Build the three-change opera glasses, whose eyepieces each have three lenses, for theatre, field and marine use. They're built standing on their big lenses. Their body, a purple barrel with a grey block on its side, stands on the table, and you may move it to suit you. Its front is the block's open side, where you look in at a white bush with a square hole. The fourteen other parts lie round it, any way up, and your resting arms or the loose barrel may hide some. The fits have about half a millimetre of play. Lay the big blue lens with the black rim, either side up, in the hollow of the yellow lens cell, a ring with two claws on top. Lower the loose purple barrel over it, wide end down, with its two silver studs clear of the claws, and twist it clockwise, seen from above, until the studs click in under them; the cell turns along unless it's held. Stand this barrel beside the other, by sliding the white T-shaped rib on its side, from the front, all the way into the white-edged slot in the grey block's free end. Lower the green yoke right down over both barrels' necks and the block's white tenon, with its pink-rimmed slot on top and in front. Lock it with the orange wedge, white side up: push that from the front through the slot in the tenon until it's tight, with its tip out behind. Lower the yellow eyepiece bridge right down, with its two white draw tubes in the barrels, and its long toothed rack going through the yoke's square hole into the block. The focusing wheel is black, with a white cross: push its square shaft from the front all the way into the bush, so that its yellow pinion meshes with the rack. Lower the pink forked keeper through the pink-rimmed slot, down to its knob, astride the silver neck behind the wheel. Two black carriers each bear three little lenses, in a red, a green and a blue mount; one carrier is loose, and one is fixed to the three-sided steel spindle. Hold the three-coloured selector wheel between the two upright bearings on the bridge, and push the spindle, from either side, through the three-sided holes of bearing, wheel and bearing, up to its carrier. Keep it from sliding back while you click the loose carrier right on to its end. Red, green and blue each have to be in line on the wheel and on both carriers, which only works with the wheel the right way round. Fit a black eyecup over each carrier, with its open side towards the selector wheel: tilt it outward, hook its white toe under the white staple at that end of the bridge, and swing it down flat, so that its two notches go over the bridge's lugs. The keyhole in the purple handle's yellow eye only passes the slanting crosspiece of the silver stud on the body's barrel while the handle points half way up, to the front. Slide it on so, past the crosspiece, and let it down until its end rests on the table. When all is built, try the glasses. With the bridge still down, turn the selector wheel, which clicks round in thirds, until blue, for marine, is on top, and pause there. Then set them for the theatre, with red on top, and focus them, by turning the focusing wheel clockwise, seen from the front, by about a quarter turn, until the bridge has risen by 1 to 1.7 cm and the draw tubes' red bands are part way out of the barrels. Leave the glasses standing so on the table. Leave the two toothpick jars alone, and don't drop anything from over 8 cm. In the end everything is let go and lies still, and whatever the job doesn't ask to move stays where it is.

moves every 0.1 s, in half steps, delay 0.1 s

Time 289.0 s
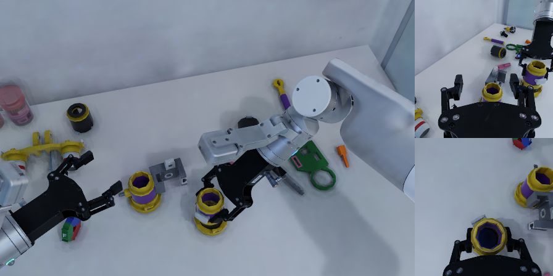C557 R504671322437570468454499589046e587603278 L466651327565514575576498435068e400623204

L557538467489484505500
L556536469492484503500
L556540471492482503500
L565542466490482503500
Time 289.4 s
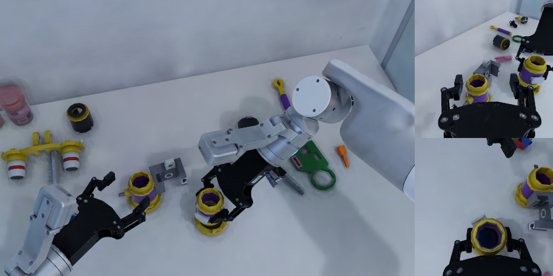C557 R504671322437570468454499589046e587603278 L476659322552521582585497447068e402627201

L565540466490482503500
L567538466490482503500
L565540468490480503500
L567538468492480503500
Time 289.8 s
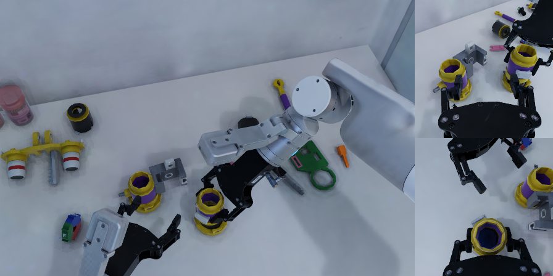C557 R504671322437570468454499589046e587603278 L486666318539528588592498460068e407633202

L567540468490482503500
L562538470490484503500
L541522481494490501500e540536499
L536520491496492499500e542532501
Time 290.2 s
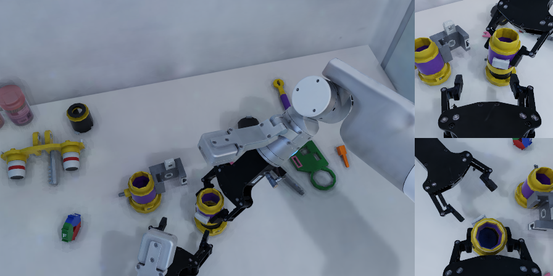C557 R504671322437570468454499589046e587603278 L497673313527534590596498472068e418643204

L528524500496488501500
L531526496494490501500
L525522497496492501500
L518516498498494502500
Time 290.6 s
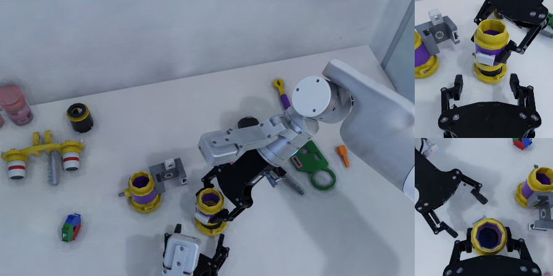C557 R504671322437570468454499589046e587603278 L501677313521537591598499478068e424647205

L512514502498496502500
L507512507498496500500
L505510509498496500500
L505508511498496502500
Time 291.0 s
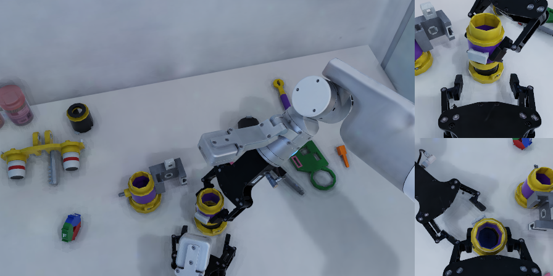C557 R504671322437570468454499589046e587603278 L504680314518538591598499481068e428649207

L505508511498496502500
L505506511
L501504504
hold
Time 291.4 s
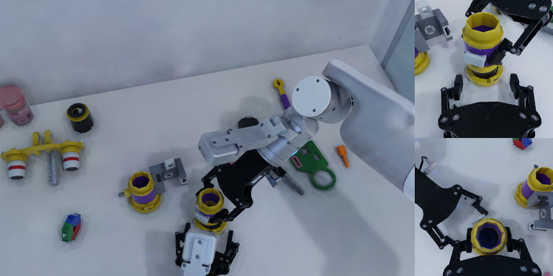C557 R504671322437570468454499589046e587603278 L504680316516539591598500482068e430649208

hold
hold
L500506512
L503510521
L503508523
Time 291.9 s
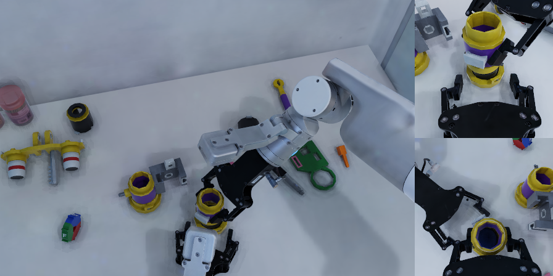C557 R504671322437570468454499589046e587603278 L505682318516539591598500483068e431649209

L504506519
L502504514
L502504512
L502504512
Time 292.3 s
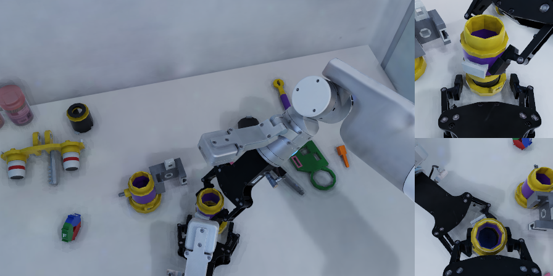C557 R504671322437570468454499589046e587603278 L505683321516539591598500483068e433649211

L501504510
L501504508
L501504508
L501502506500498500460
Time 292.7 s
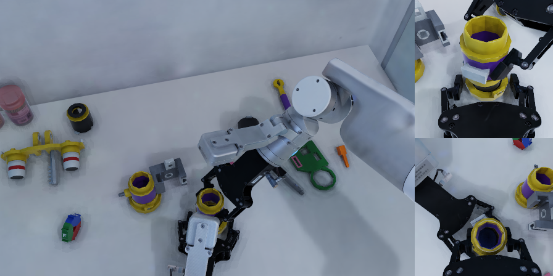C557 R504671322437570468454499589046e587603278 L505684323516539591599500483064e434649212

L502500502500498500460
L502498500500500500460
L500500500500500500460
L500500500500500500460
